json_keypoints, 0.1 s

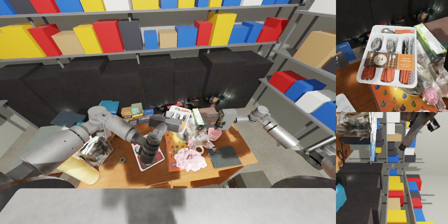R 523 -233 427, -6 100 0, 0 0 100, 96. L 537 -5 463, 83 -23 -51, -27 -96 0, 96. Base. Camera 58 2 1006, 69 2 -72, 0 -100 -2
{"right": {"points": [530.8, -352.6, 427.6, 523.5, -233.0, 369.3, 523.4, -232.6, 485.3]}, "left": {"points": [437.8, 22.8, 524.8, 521.4, -60.7, 463.1, 552.9, 50.9, 463.6]}, "base": [0.0, 0.0, 0.000]}

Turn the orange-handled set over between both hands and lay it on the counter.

{"right": {"points": [530.6, -352.7, 427.7, 523.5, -233.0, 369.9, 523.4, -232.7, 484.9]}, "left": {"points": [437.6, 22.9, 524.7, 521.0, -60.7, 462.9, 552.6, 51.0, 463.5]}, "base": [8.2, -4.9, -0.004]}
